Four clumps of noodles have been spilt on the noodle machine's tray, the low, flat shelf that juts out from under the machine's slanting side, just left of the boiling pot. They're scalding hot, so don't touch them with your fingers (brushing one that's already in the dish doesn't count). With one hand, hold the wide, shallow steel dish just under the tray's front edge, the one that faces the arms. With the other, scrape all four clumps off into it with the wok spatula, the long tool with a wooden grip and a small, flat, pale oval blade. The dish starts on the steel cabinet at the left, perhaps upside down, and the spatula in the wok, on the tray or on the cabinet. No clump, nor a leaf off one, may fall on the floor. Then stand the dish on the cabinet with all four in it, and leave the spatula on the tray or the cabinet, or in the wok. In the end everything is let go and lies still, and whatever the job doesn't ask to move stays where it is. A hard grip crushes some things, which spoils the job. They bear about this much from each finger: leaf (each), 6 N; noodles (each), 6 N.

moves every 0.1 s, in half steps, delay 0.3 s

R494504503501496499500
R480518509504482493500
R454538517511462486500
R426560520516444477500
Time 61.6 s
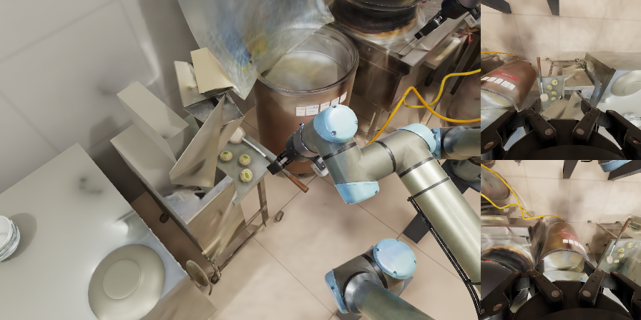C554 R638691512467588535428500431088 L505691388466587536427500432088

R397578515522428471500
R371596504526416467500
R347610484532406467500
R331620457535400467500
R326626428537398467500
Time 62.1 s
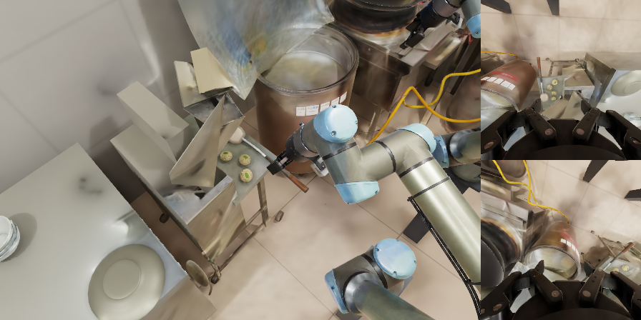C554 R623702516467589533460519410088 L505691388466587536427500432088

R331626399539400468500
R344622376540404472500
R367612362538410478500
R392598361535420481500
R419580373529434484500
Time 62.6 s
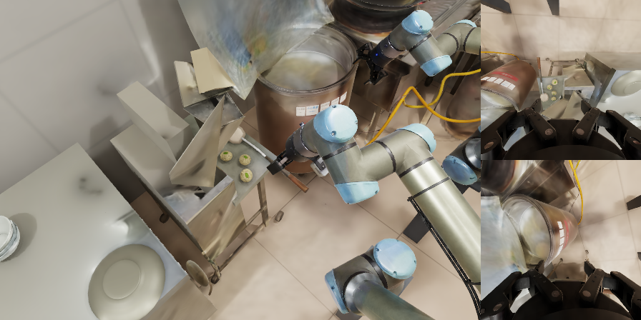C554 R585729502465588532540545420088 L505691388466587536427500432088

R445560398522450488500
R470538436514470494500
R489518471506486497500
R497506492
hold
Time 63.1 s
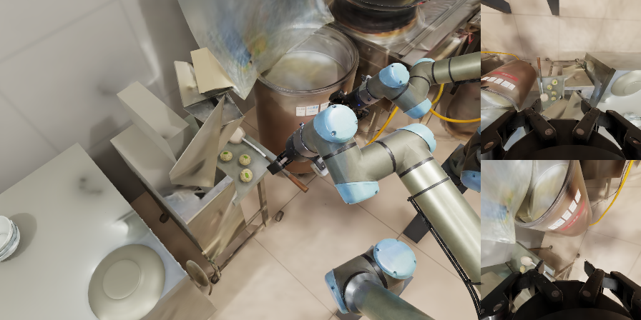C554 R565748474459585532579551466088 L505691388466587536427500432088

hold
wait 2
R493502502503498500500
R473508502511490497500
R445516503525478494500
R416528495539466491500
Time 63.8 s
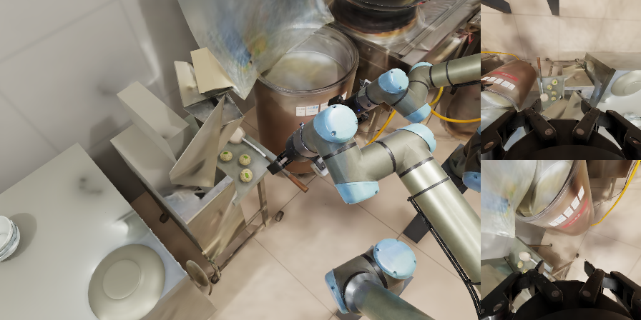C554 R564750472458585532581551470088 L505691388466587536427500432088

R396542484549458486500
R383554469556454485500
R380566449562452482500
R385578429565452481500
R399588409565454481500
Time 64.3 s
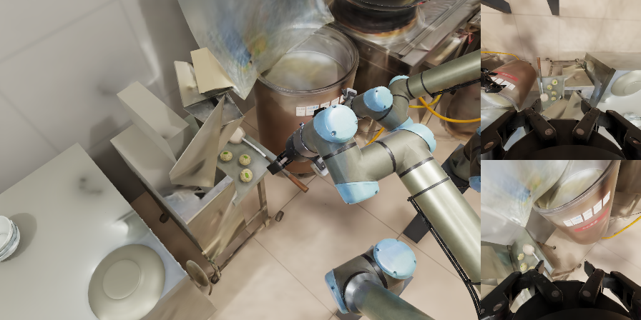C554 R548756471455578544587549502088 L505691388466587536427500432088

R421592397562458484500
R446594391558464486500
R469590396552470486500
R488580408544478489500
R501562429532484492500
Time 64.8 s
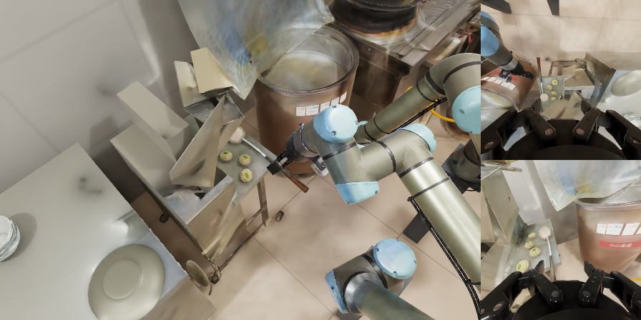C554 R524774452446558561582523552088 L505691388466587536427500432088

R506540456521490495500
R504518482508496497500
R501504496
hold
hold
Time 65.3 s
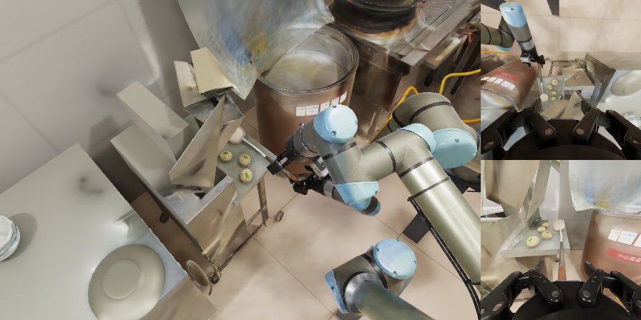C554 R522789435440544566574500567088 L505691388466587536427500432088

hold
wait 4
R494510503501500499468
R490522507503498497468
R488530510504498496468
R490526510503500497484
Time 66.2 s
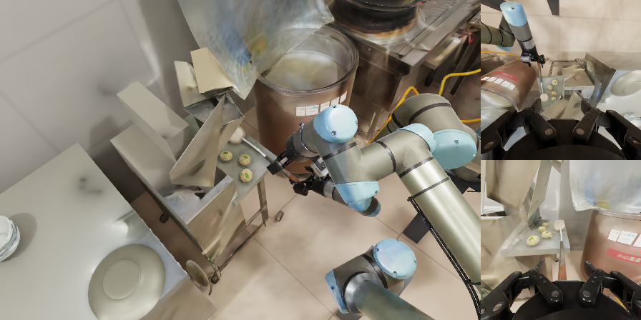C554 R522789435440545566574500567087 L505691388466587536427500432088

R492522509501500499489
R493522510501500499491
R492522509501500499491
R494516506
R494514506
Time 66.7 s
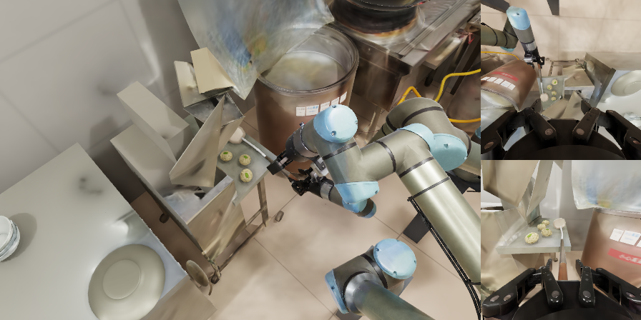C554 R520794437440544567574497567051 L505691388466587536427500432088

R497516506
R494518506
R497516506
R496514507
R497512506
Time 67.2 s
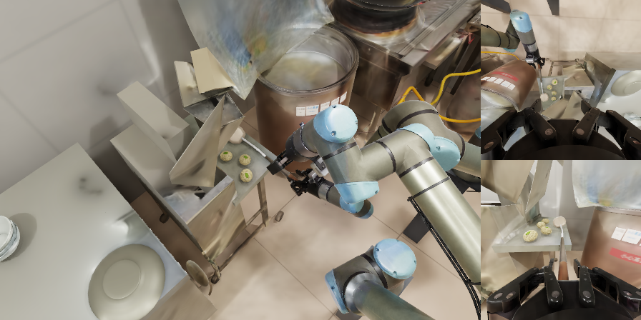C554 R519797438441544567574497567046 L505691388466587536427500432088

R496512504
R497512503
R496510504
R497510503
R497508503
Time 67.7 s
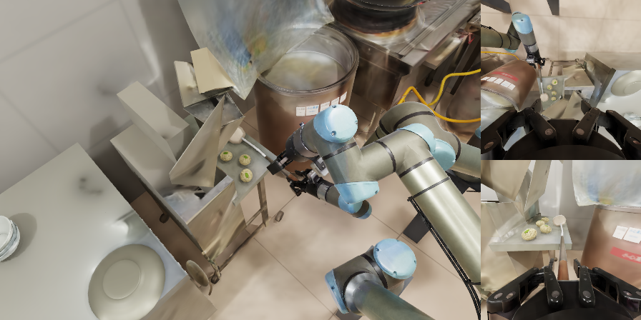C554 R518799439441544567574497567046 L505691388466587536427500432088

R499508501
R497508503
R497508503
R499508504
R500508503
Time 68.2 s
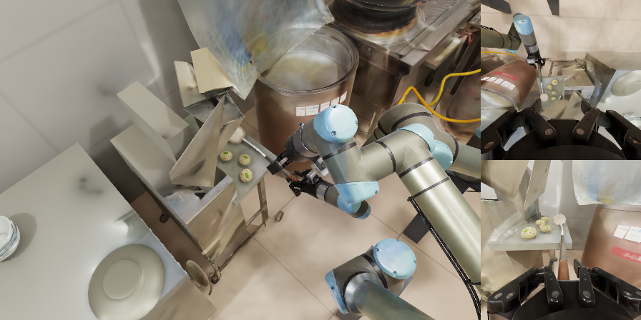C554 R518801440441544567574497567046 L505691388466587536427500432088

R499508501
R499508501
R497508503
R497510503
R497508503
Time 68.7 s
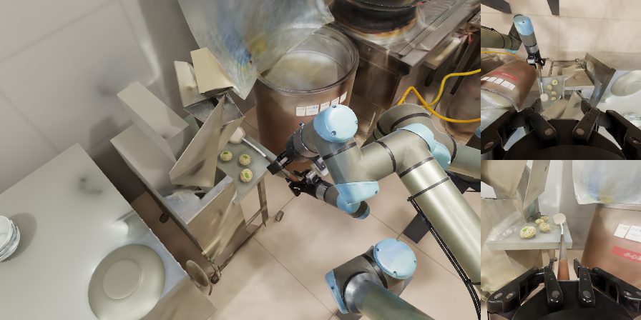C554 R517802440441544567574497567046 L505691388466587536427500432088

R499508501
R500506503
R500504500
hold
hold
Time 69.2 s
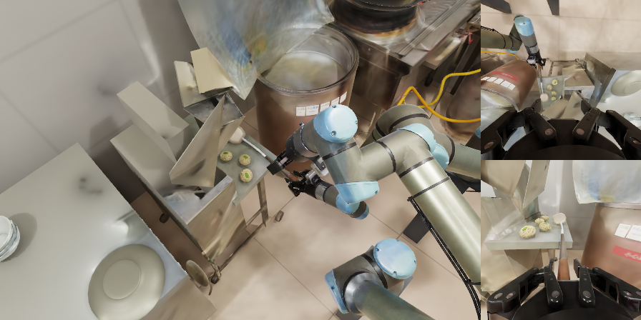C554 R517803441441544567574497567046 L505691388466587536427500432088

hold
R500502500499500499460
R500502500499500499460
R500502500500500500460
R499498501500500500470
R499498501500500500475
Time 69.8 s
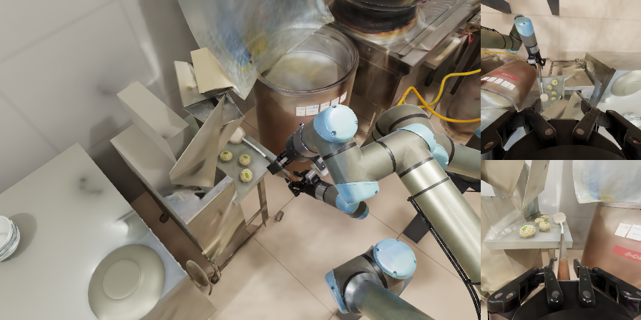C554 R517803441441545567574497567038 L505691388466587536427500432088

R500500500500500500475
R500500500500500500475
hold
hold
hold
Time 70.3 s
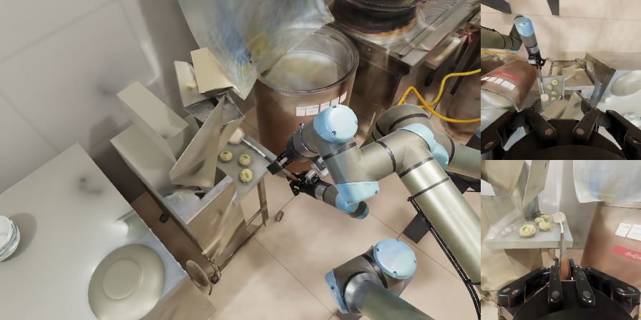C554 R517803441441545567574497567025 L505691388466587536427500432088

hold
R500452500
R500404500
R500366500
R500368500
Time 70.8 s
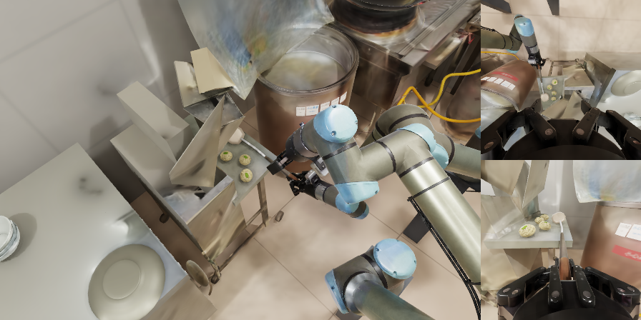C554 R517803441441545567574496567025 L505691388466587536427500432088

R501416501
R501464501
hold
hold
R500500503501498499490
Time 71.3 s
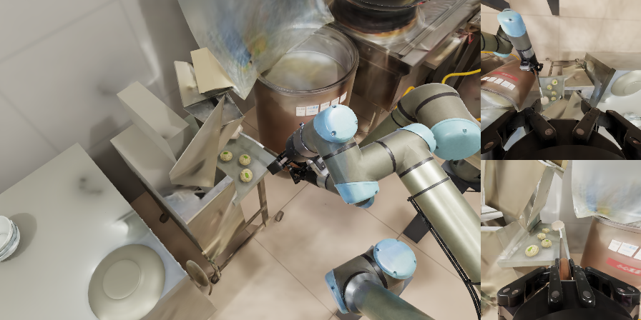C554 R517779441441545567574497567025 L505691388466587536427500432088

R500492508503496494490
R499482516505490489490
R499466524508486483490
R501456531511480477490
R504448537512476473490
R508442541512472470490
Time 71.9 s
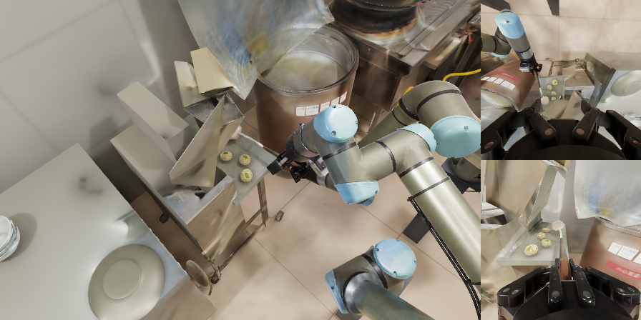C554 R517778443440546566571491570025 L505691388466587536427500432088

R514438544515468470490
R522434543516464468490
R529432542518460467490
R535430539519460468490
R538432536520458470490
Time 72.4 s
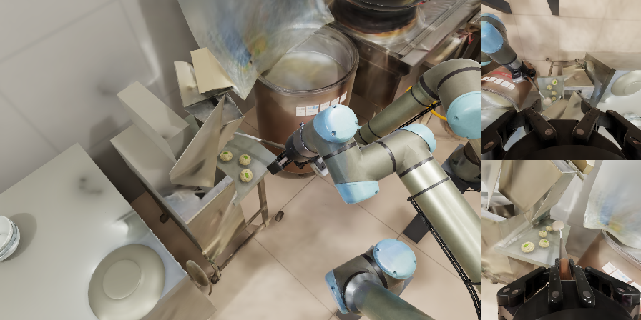C554 R519766451438554558550470581025 L505691388466587536427500432088

R543436530521458473490
R547438526519456474490
R550442520518458478490
R550446514518460481490
R547452509517464485490
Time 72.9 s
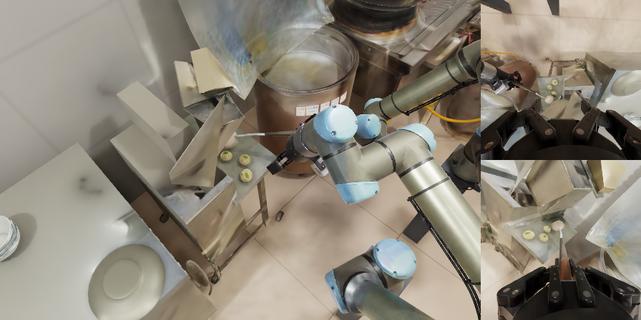C554 R527751460435561546512449585025 L505691388466587536427500432088

R543458505517466488490
R538466503514470491490
R533474501513476493490
R525480499508482494490
R516486498506490497490
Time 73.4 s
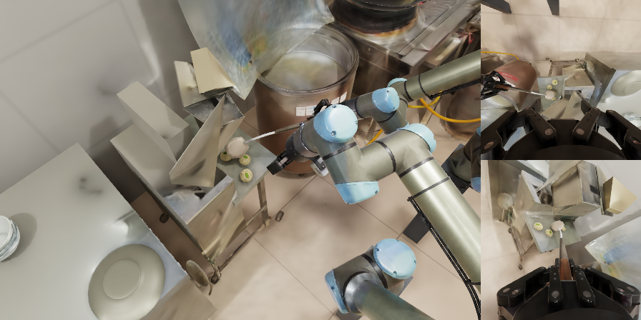C554 R538740462432564534480438576025 L505691388466587536427500432088

R507492498
hold
hold
hold
hold
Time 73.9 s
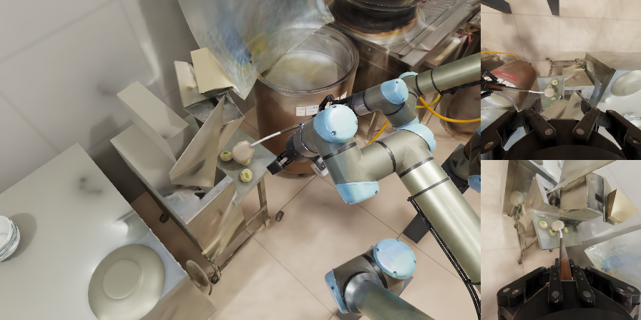C554 R542737462430565531471435570025 L505691388466587536427500432088

R500498500501498499490
R503496503503494497490
R506492508507490496490
R510486515510486496490
R516482518514480494490
R519480521515476493490
R523476522518472492490
R525474523520470491490
R527470523522466491490
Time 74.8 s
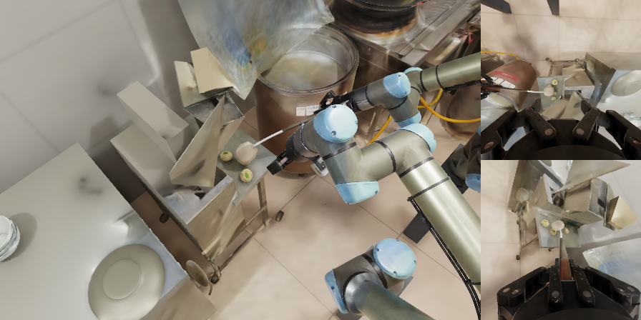C554 R544734465430565528461432562025 L505691388466587536427500432088

R530466523525464491490
R530462523528464494490
R534464522528462496490
R534464519528462496490
R536462518530462498490
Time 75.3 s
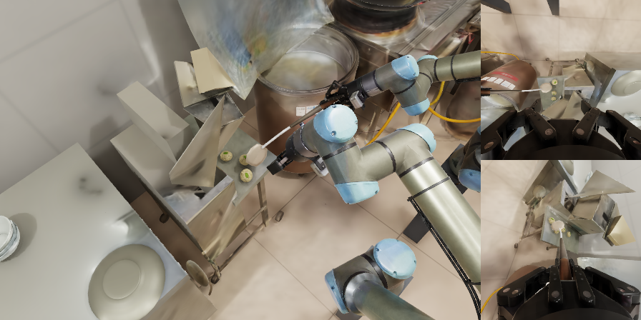C554 R550727470428566521444426537025 L505691388466587536427500432088

R534460513530464498490
R533462512530466501490
R533464509528468502490
R530466509527470504490
R527468506526472502490
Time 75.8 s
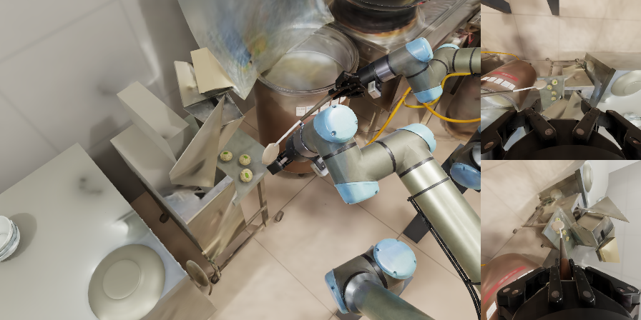C554 R557719474424563515437423504025 L505691388466587536427500432088

R523472505523476502490
R520476502520480502490
R517482502517484502490
R513486501511488503490
R508494500507494501490
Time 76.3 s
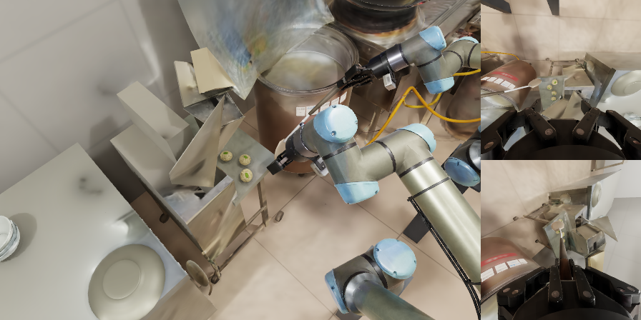C554 R563711476420559510441424473025 L505691388466587536427500432088

R503498500
hold
hold
hold
hold
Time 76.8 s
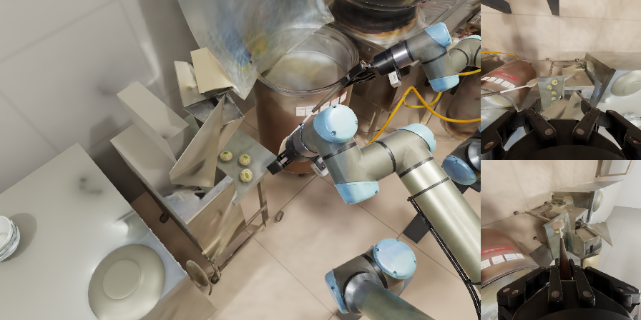C554 R566708476418557509444426461025 L505691388466587536427500432088

L482504502499496501500
L431518500492486506500
L360540493482472513500
L297564472475462518500
L264586441469456518500
L259602405466454515500
L282606381466456512500
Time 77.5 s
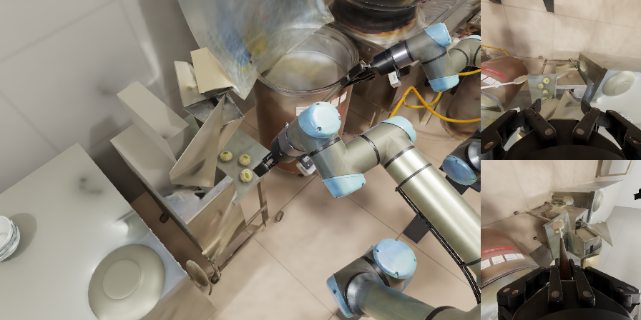C554 R566708476418557509444426461025 L489696388458587526435492424088

L329594381472464509500
L392564411482478505500
L452530457492490503500
L488506489
hold
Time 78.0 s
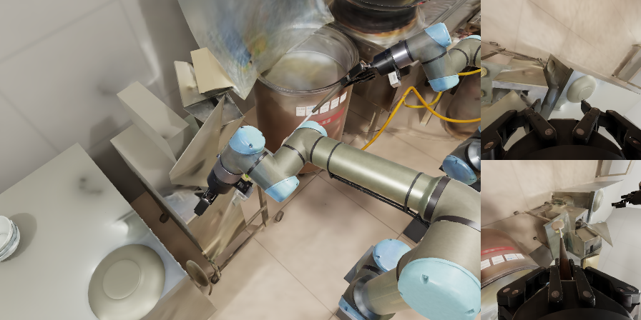C554 R566708476418557509444426461025 L442718366447584490464466413088

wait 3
L489502500503498500500
L455510501509492503500
L405520501516484507500
L358534492522476512500
L323552475527472515500
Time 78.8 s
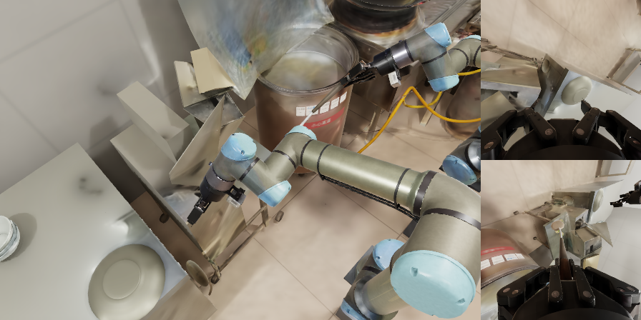C554 R566708476418557509444426461025 L437720363446583487467465412088

L301570451530468518500
L293586427532466519500
L303598406530468520500
L323604390527470521500
L356598387522476518500
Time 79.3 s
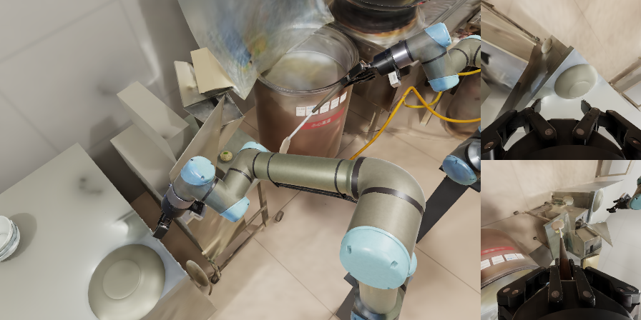C554 R566708476418557509444426461025 L401731357440579491489480403088

L394580402516480515500
L438554435510488510500
L472526471506494506500
L493506493
hold
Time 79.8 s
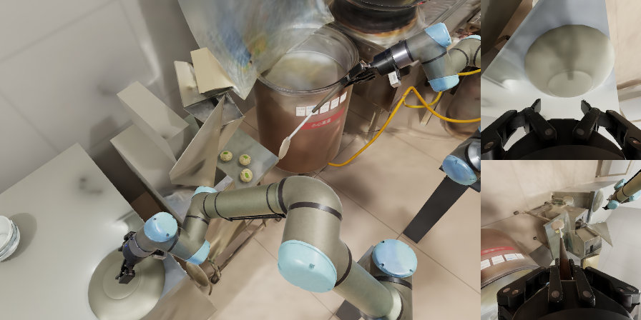C554 R566708476418557509444426461025 L368750336431572492510497400088

hold
hold
L499508499500500500481
L499514499500500500481
L499518499500500500482
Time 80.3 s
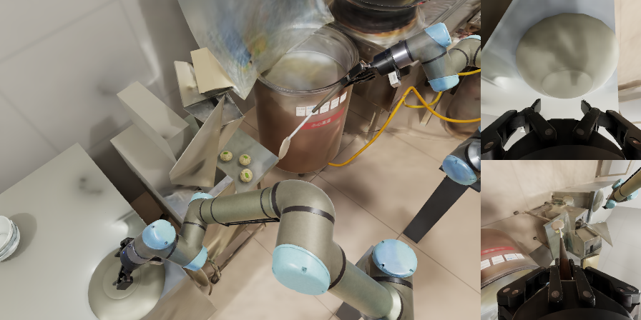C554 R566708476418557509444426461025 L365753332430571491512500401088

L500518500
L500516500500500500481
L500516500499500499481
L500514500499500499481
L500512500
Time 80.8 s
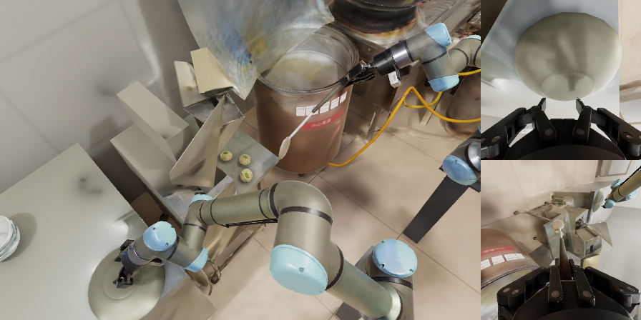C554 R566708476418557509444426461025 L365755332430571491512500401069

L499510501
L499510501
L500510500
L500508500500500500481
L500508500500500500481
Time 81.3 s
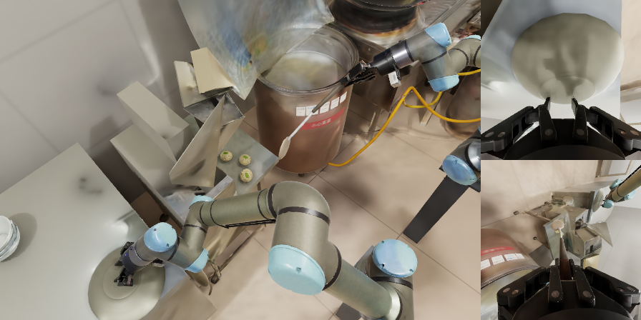C554 R566708476418557509444426461025 L365758332430571491512500401050

L500508500500500500481
L500508500
L500508500
L500510500
L500508500
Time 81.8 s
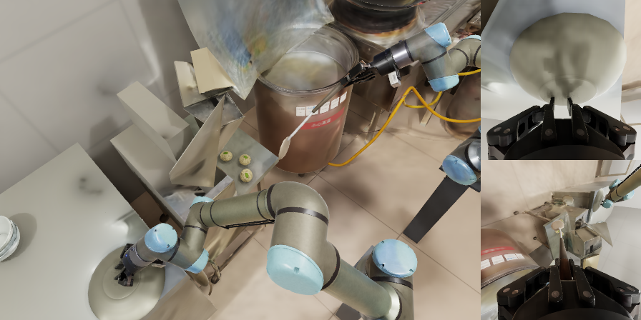C554 R566708476418557509444426461025 L365759332430571491512500401031

L500508500
L500508500
L500510500
L500510500
L501510499
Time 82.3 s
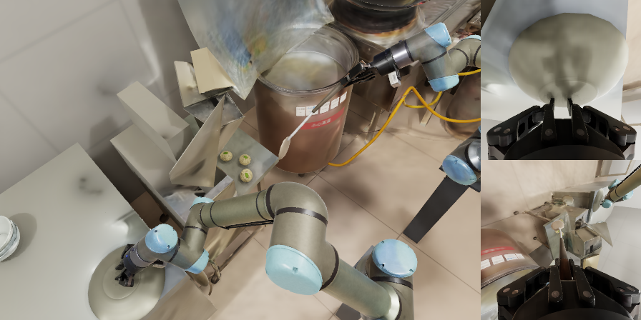C554 R566708476418557509444426461025 L365760332430571491512500401031

L503510500
L503510500
L503510500
L503510500
L503510500
L503510500
L503510500
L503510500
L503508494
L503506491
L504506482
L505506474
L505506469
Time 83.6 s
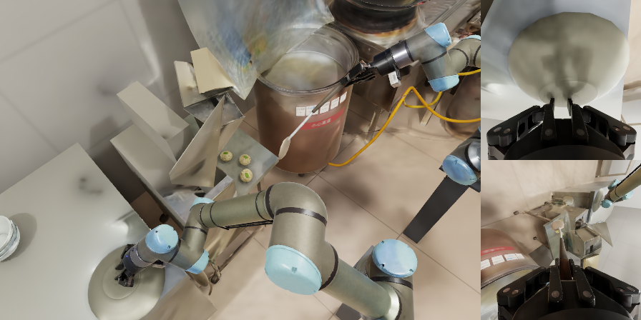C554 R566708476418557509444426461025 L364760332429570491512500401031

L505506469
L505506469
L505506469
L505506469
L506506467
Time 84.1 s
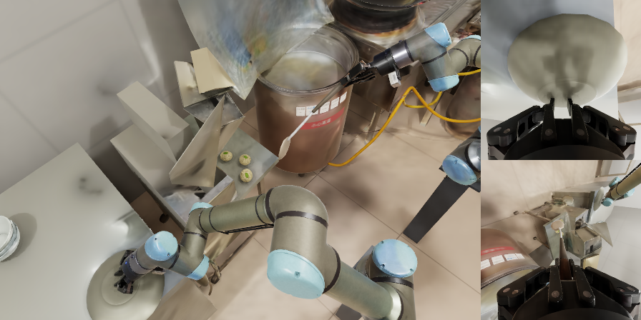C554 R566708476418557509444426461025 L365760327429570491512500401031

L506506467
L505506469
L505506469
L506506470
L505506469
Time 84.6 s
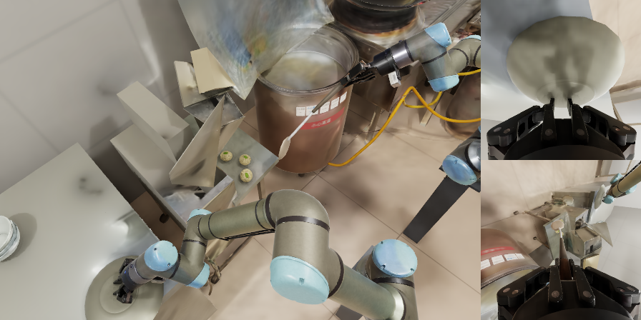C554 R566708476418557509444426461025 L365760320429570491512500401031

L505506469
L505506469
L504506470
L504498482
L503490491
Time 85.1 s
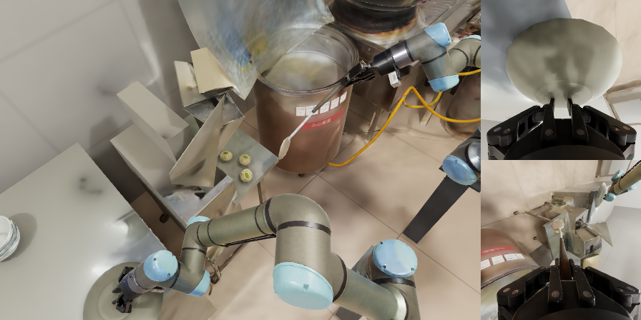C554 R566708476418557509444426461025 L366760313430570491512500401031

L520452497
L537416493
L532430495
L514472497
hold
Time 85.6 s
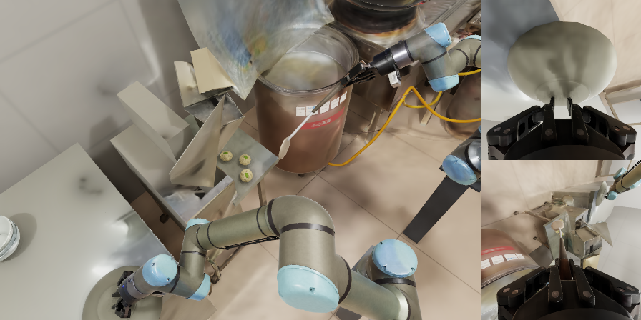C554 R566708476418557509444426461025 L368756310430571491512500401031

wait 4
L497500500
L487498493500504506500
L473498485497508511500
L460498475496512518500
L450496469493514521500
L444496457491516527500
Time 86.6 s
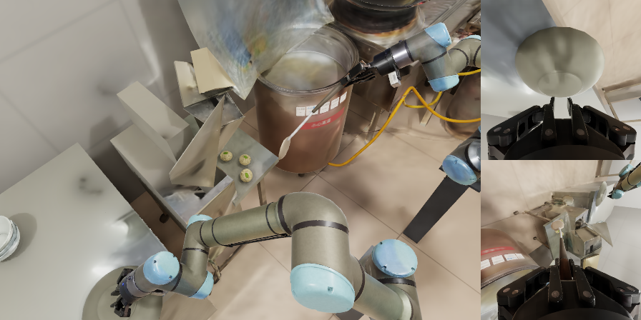C554 R566708476418557509444426461025 L371750309430570491512500401031

L441494449488518533500
L445496439484518537500
L452494432480520542500
L463496423473520546500
L477498417467518549500
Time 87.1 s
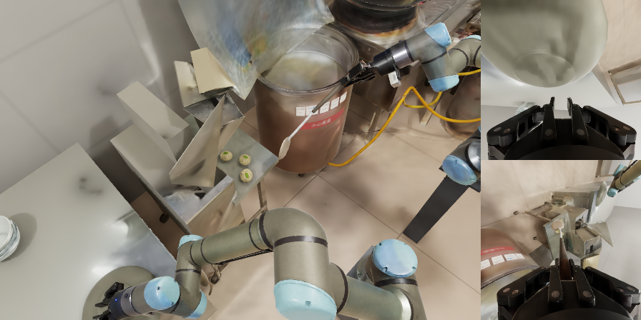C554 R566708476418557509444426461025 L358749300415553497499494400031

L494502414462516549500
L512506415459514549500
L531512416455512551500
L549518420452508551500
L566526425450504549500
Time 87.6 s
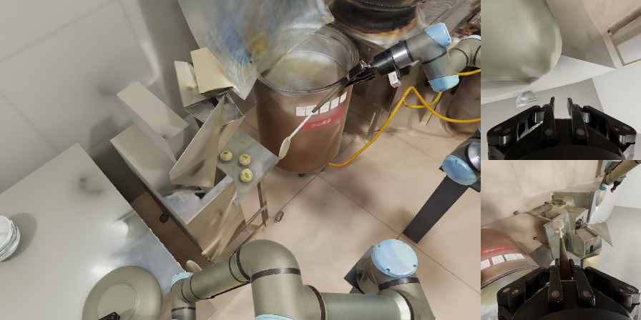C554 R566708476418557509444426461025 L352748282402518502492468406031

L579532434449500548500
L589538444449498545500
L594542454450496541500
L595546461454494536500
L590546470457492534500
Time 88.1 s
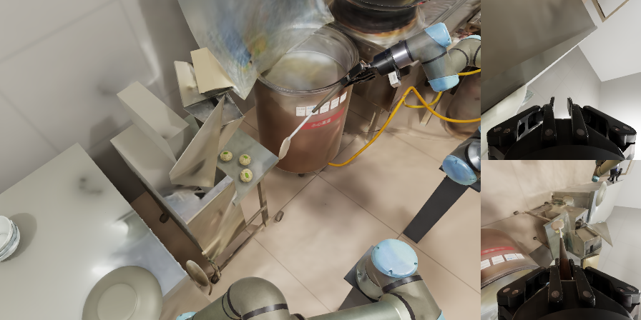C554 R566708476418557509444426461025 L363752266402484507505437423031

L582542478464492529500
L568536484469494523500
L551530490478496518500
L531518494485498510500
L514508500494498503500
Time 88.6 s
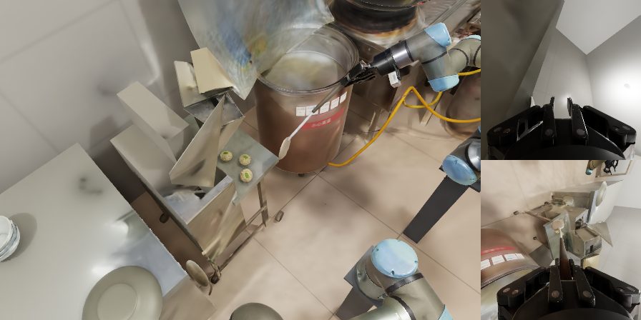C554 R566708476418557509444426461025 L386763257410458513531418452031

hold
hold
L499494501
L499494501
L499496501
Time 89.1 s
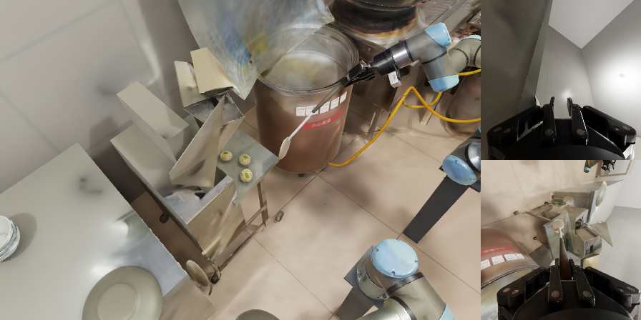C554 R566708476418557509444426461025 L391767256412455515536416460031

hold
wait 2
L503504523497502506500
L512518578486506517500
L529540644475512532500
L548556684470514540500
